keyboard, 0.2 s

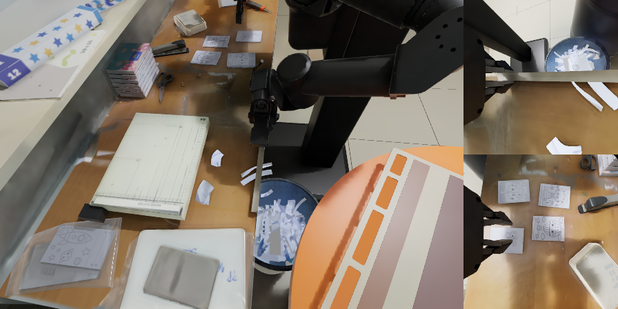R -3 523 1090, -12 99 -9, 14 11 98, 34. L 64 596 502, 7 97 23, -99 4 16, 17. Camera 620, -6 83 56, 100 7 0

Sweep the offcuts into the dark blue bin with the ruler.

L> a17 r9 w2 x6
